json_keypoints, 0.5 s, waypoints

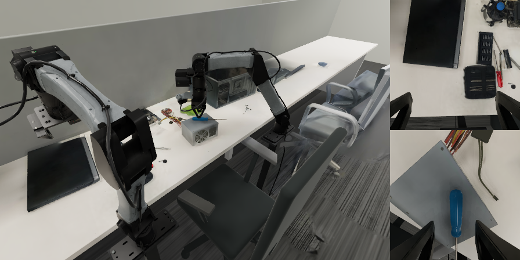R 271 -76 130, -1 -1 -100, 72 -69 0, 49. L 276 440 297, 46 -1 -89, 0 -100 1, 98. Camera -318 469 647, 59 -52 -61, -66 -75 0
{"right": {"points": [271.5, -74.1, 250.0, 246.0, -51.6, 129.8, 295.5, -99.4, 130.1]}, "left": {"points": [221.0, 441.8, 404.0, 275.8, 381.0, 298.1, 275.9, 499.2, 296.4]}}

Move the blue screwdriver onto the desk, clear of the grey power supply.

{"right": {"points": [263.9, -84.1, 228.4, 237.6, -61.9, 108.3, 287.6, -110.7, 108.6]}, "left": {"points": [221.0, 441.8, 404.1, 275.8, 381.0, 298.2, 276.0, 499.2, 296.4]}}
